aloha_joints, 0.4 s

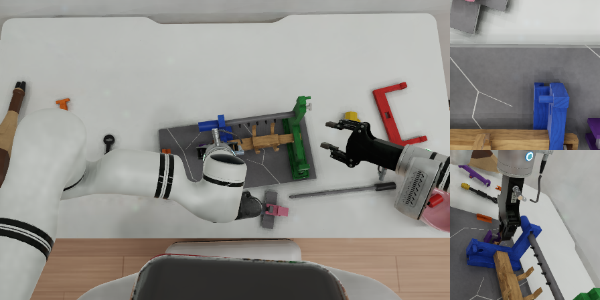R joints -4 84 -103 -76 122 58 -137, 321 -204 178, 46 75 -48, 82 -16 55, 39. L joints -72 -113 157 81 140 77 -110, 325 32 89, 38 5 -93, -12 99 0, 18. Camera 145 3 861, 22 1 -98, -2 -100 -2
[-1.260, -1.978, 2.732, 1.410, 2.439, 1.349, -1.918, 0.30, -0.066, 1.469, -1.800, -1.320, 2.136, 1.016, -2.395, 0.66]

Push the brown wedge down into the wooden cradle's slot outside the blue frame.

[-1.250, -1.998, 2.747, 1.365, 2.449, 1.315, -1.907, 0.21, -0.066, 1.469, -1.800, -1.320, 2.136, 1.016, -2.395, 0.68]
